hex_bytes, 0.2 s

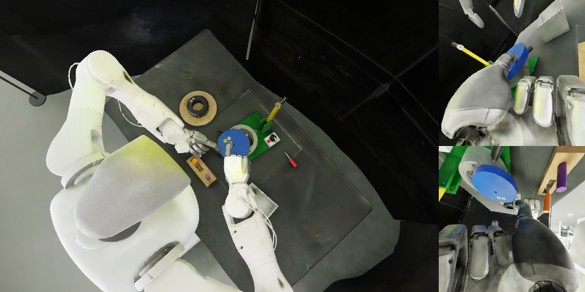R 28 934 192, 1 84 55, -24 53 -81, 66, tips -59 -58 201, -56 -136 201, -27 -77 97, -7 -79 92, 11 -87 82. L -27 1021 233, 83 0 -55, 0 100 1, 31, tips -49 73 196, -49 113 195, -27 78 99, -5 80 94, 13 85 84. Camera 1119, -2 97 24, 100 2 0

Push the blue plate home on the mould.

7107E195C80080080047480080080080080080080080080080080080080080080083E70E7227D9801819A81800800800800800800800800800800800800800800800
